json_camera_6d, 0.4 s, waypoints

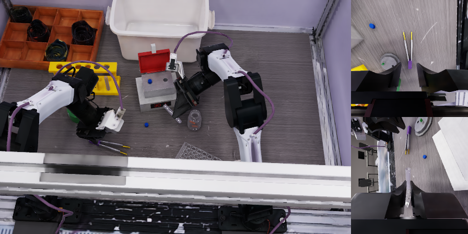R -2 -13 1375, -82 53 20, 10 -22 97, 10. L -238 55 1369, 46 59 66, -34 81 -48, 46. Camera 1284, 0 -50 -87
{"right": {"position": [-0.002, -0.013, 1.375], "rotation": [-0.560, -0.819, -0.125, 0.101, -0.216, 0.971], "gripper": 0.010}, "left": {"position": [-0.238, 0.055, 1.369], "rotation": [0.820, 0.006, -0.573, -0.342, 0.807, -0.482], "gripper": 0.046}}

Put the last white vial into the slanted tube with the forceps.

{"right": {"position": [-0.002, -0.013, 1.375], "rotation": [-0.559, -0.820, -0.125, 0.100, -0.216, 0.971], "gripper": 0.000}, "left": {"position": [-0.236, 0.061, 1.375], "rotation": [0.823, -0.011, -0.569, -0.326, 0.810, -0.487], "gripper": 0.048}}
